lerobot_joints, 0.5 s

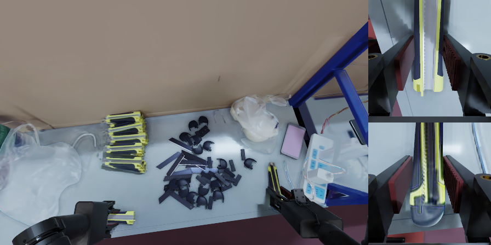R joints -44 39 37 -119 46 82 82, 459 -285 17, 40 1 -91, 1 -100 0, 33. L joints 48 98 -74 -95 -21 124 -144, 389 246 14, 0 0 -100, 100 -2 0, 30. Camera 435 17 723, 36 0 -93, -2 -100 -1
{"right_j1.pos": -44.0, "right_j2.pos": 38.7, "right_j3.pos": 37.0, "right_j4.pos": -119.0, "right_j5.pos": 46.2, "right_j6.pos": 81.9, "right_j7.pos": 82.4, "right_grip.pos": 38, "left_j1.pos": 48.2, "left_j2.pos": 97.7, "left_j3.pos": -74.4, "left_j4.pos": -95.4, "left_j5.pos": -21.0, "left_j6.pos": 124.4, "left_j7.pos": -143.6, "left_grip.pos": 36}

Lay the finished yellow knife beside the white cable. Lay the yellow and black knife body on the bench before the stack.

{"right_j1.pos": -43.9, "right_j2.pos": 38.9, "right_j3.pos": 36.8, "right_j4.pos": -119.2, "right_j5.pos": 45.5, "right_j6.pos": 82.1, "right_j7.pos": 82.9, "right_grip.pos": 57, "left_j1.pos": 48.2, "left_j2.pos": 97.6, "left_j3.pos": -74.4, "left_j4.pos": -95.4, "left_j5.pos": -21.1, "left_j6.pos": 124.4, "left_j7.pos": -143.2, "left_grip.pos": 53}
